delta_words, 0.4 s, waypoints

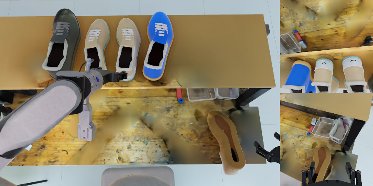R 425 844 103, -31 58 75, 93 0 38, 69. L -87 720 297, 23 83 51, -97 14 21, 69. Camera 1118, 0 95 31, 100 0 0

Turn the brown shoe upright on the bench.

L left 48 down 16 near 74 tipright 1
